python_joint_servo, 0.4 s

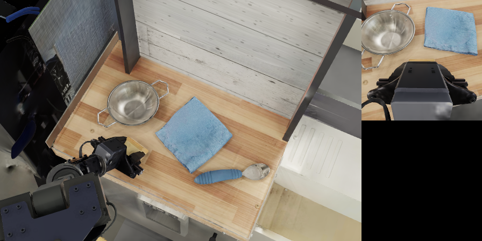R joints 45 6 59 -91 37 138, 233 97 30, 67 -18 -72, -22 -97 4, 35. Camera 3 -117 853, 36 18 -92, 45 -90 0
arm.servo_j([0.780, 0.103, 1.035, -1.583, 0.653, 2.414])
arm.gripper.move(0.035)

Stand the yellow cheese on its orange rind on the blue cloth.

arm.servo_j([0.777, -0.029, 1.019, -1.409, 0.658, 2.201])
arm.gripper.move(0.024)
